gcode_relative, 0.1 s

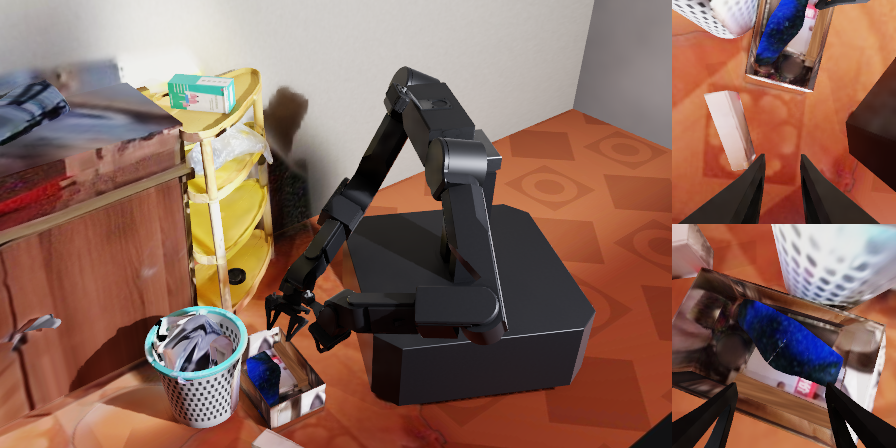R 535 93 162, 44 40 -81, 66 -75 -1, 68. L 441 329 320, 19 -27 -94, -82 -58 0, 27. Base. Camera 612 1583 1538, -13 -82 -56, -99 16 0

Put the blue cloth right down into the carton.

T1 G91 G1 X-4.5 Y-13.1 Z19.0 A0.1 B-0.1 C0.0 S70.1
T2 G91 G1 X0.0 Y0.0 Z0.0 A0.0 B0.0 C0.0 S27.7
